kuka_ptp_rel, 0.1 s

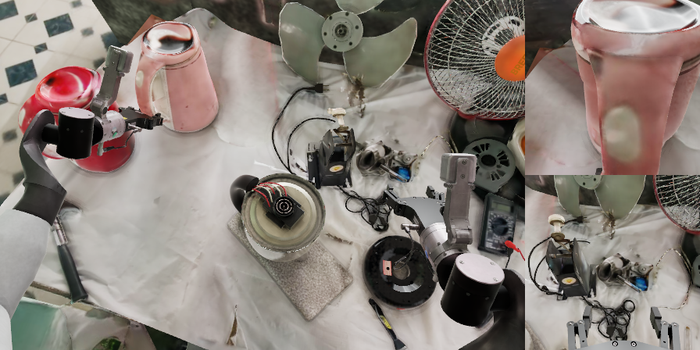R joints -7 18 -1 -125 26 61 -8, 463 -225 211, 80 13 -59, 15 -99 -2, 71. L joints -27 40 21 -69 -36 43 -12, 600 368 109, 68 -13 -72, -19 -98 0, 36. Camera 129 1 901, 42 8 -91, 18 -98 0

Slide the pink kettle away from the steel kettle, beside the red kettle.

L: PTP_REL {A1 0.77, A2 -1.15, A3 -1.55, A4 -1.36, A5 -0.90, A6 1.56, A7 3.62}
L: GRIP(0.0)
